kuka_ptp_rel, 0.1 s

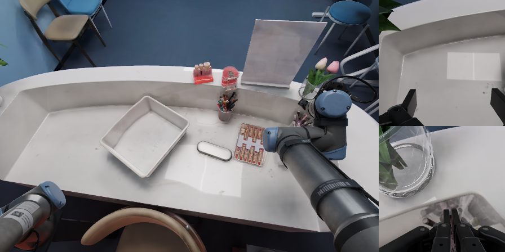R joints -83 -98 -120 -23 71 37, 600 -620 177, 50 -26 -82, -56 -82 -8, 4. L joints -46 -54 -109 -85 71 40, 373 535 425, 48 1 -88, 1 -100 -1, 88. Camera 89 -236 869, 48 14 -86, 15 -99 -7

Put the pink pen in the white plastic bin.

R: PTP_REL {A1 0.35, A2 1.13, A3 0.59, A4 -1.12, A5 -1.07, A6 -0.22}
R: GRIP(0.5)
